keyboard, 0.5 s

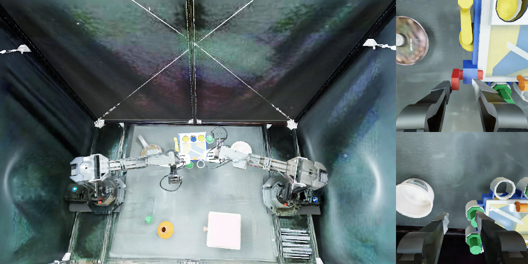R 90 1053 339, -1 97 25, -100 0 -6, 37. L -123 1087 345, -3 96 26, 100 1 7, 29. Camera 1241, -1 91 41, 100 1 0

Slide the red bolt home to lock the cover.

R> r1 L> d5 f2 w1 j1
